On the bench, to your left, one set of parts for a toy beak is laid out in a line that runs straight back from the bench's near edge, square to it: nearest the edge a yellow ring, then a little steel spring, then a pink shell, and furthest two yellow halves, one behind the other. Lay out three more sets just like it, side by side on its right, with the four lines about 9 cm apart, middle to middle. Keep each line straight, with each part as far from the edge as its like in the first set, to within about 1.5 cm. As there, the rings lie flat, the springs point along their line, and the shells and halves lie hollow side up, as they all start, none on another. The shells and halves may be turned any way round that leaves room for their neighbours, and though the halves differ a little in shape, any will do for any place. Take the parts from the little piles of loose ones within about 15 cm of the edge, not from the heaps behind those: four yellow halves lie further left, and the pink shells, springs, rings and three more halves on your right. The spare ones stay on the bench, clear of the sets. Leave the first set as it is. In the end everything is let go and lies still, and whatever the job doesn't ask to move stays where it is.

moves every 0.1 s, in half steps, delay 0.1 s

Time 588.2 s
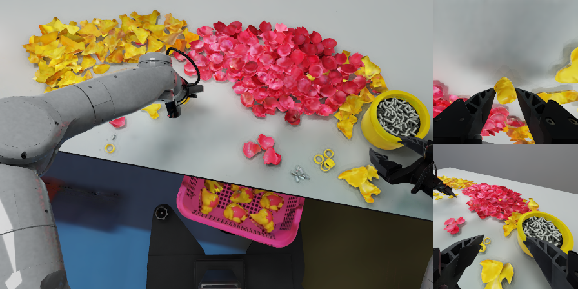C572 R599678307468557576593503537080e579662195 L473712360514593535401514503036e424607283

L500500502500500500506
hold
hold
hold
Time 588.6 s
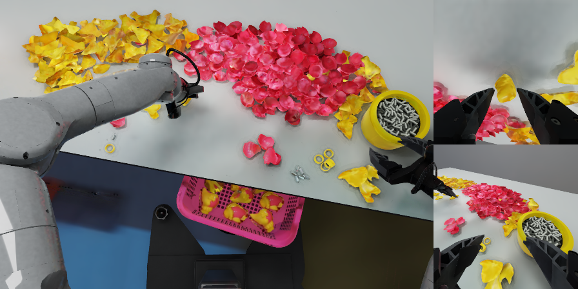C572 R599678307468557576593503537080e579662195 L473713360514592535401514504043e424607283

hold
L500482498
L500466494
L483448489500494500508
L467442482498488500508
L434452476494478500505
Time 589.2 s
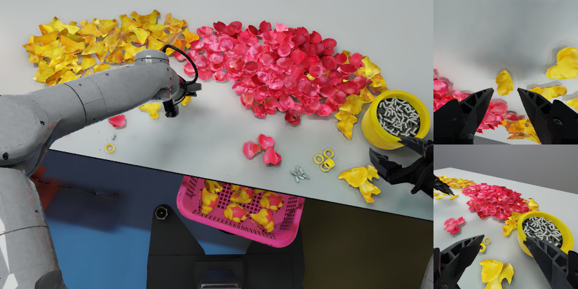C572 R599678307468557576593503537080e579662195 L470706358512593535401513500048e420603282

L414466471492472501500
L388486467488462503500e433500460
L377498464486454503500e437512458
L375504462484448499500
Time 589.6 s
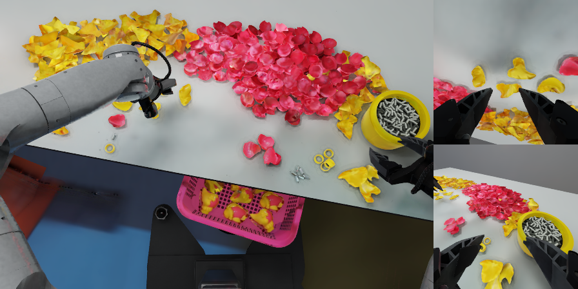C572 R599678307468557576593503537080e579662195 L450700352503595530404511475050e408599275

L377502464482446497500
L372500466484444497500
L368498468486444497500
L368500468484444495500e461522460
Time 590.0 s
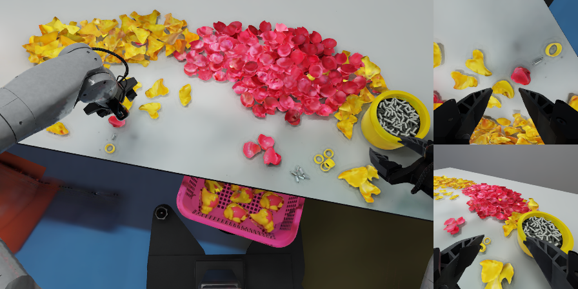C572 R599678307468557576593503537080e579662195 L425701343495598517421507439050e399601268

L368500468486444493500e468528464
L376504466487448491500
L376504466490454493500
L390502473492464495500
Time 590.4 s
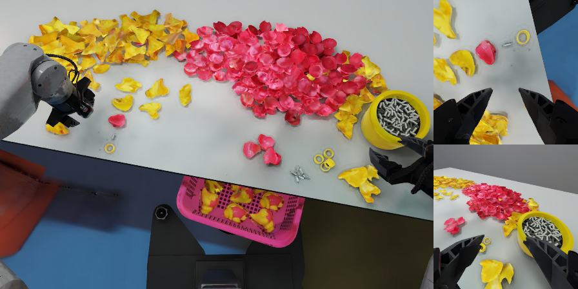C572 R599678307468557576593503537080e579662195 L400702336497600505449503414050e393604261

L402502474494470496500
L427502483496478496500
L441502484496484496500e495518490
L469500492498492498500e495514492
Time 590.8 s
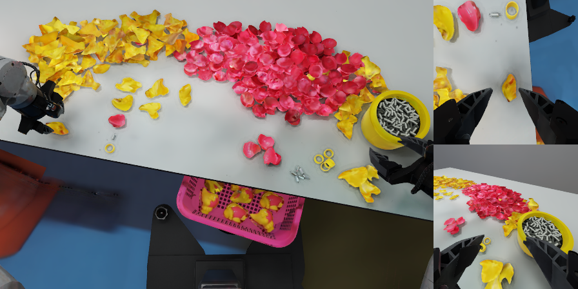C572 R599678307468557576593503537080e579662195 L383702332499600501465500406050e391605259

L490500497
hold
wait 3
L498512500
L496522500
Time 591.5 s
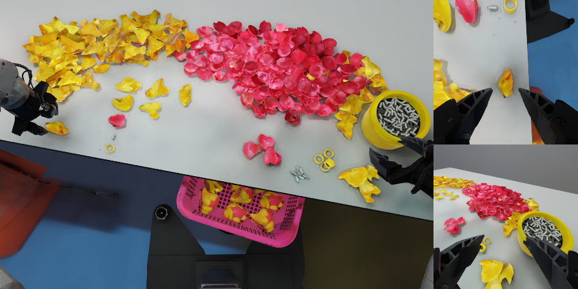C572 R599678307468557576593503537080e579662195 L380702331500600500469500405050e391608258

L496534500
L496540500
L498540498
L498534498
